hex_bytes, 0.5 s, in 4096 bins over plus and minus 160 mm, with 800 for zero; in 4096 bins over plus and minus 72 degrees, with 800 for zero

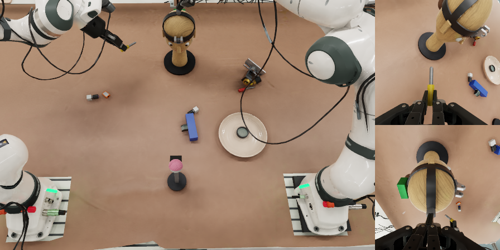R -19 743 819, -51 86 -5, 1 -6 -100, 0. L -243 859 726, 57 82 1, 64 -44 -63, 13. Camera 1072, 1 91 42, 100 -1 0

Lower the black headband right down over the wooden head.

8038057FD800800800FF4800800800800800800FF5
